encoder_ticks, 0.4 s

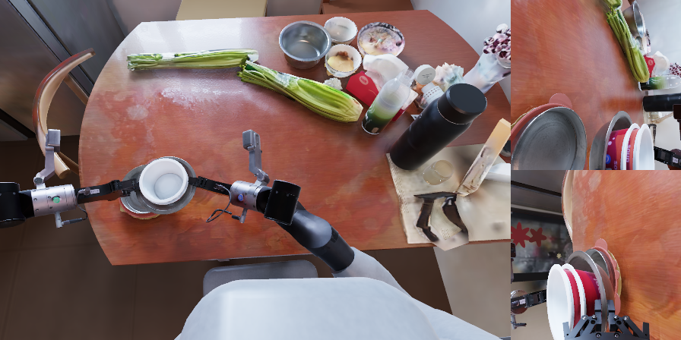R joints 9 7 -41 -105 96 27 -42, 379 153 110, 42 77 -48, -1 -52 -85, 7. L joints -33 81 61 -84 -110 51 -37, 379 296 111, 27 -82 -51, -1 -53 85, 7. Camera 117 26 822, 37 -3 -93, -9 -100 0
2146,2125,1585,855,3136,2355,1571,7,1669,2970,2744,1091,797,2625,1630,7

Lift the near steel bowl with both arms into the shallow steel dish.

2183,2093,1550,909,3122,2329,1579,0,1655,2948,2743,1165,867,2652,1554,0
